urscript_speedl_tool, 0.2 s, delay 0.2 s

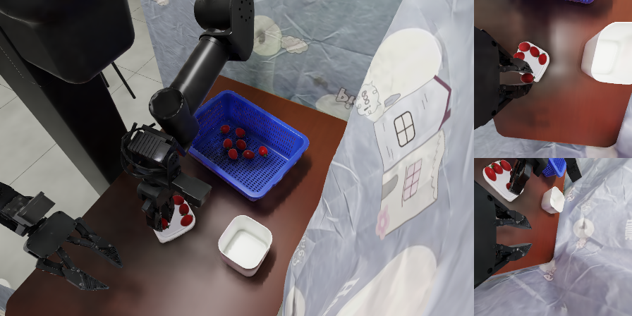R -255 619 146, 68 63 -37, -38 -12 -92, 40. L -196 729 302, -11 97 -22, -46 -25 -85, 28. Camera 803, 0 82 57, 100 0 0

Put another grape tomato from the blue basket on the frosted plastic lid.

speedl(in_tool([0.000, 0.000, 0.000, 0.00, 0.00, 0.00]), a=5) # right
rq_move(157) # right
speedl(in_tool([0.002, -0.006, 0.007, 0.00, 0.00, 0.00]), a=5) # left
rq_move(199) # left
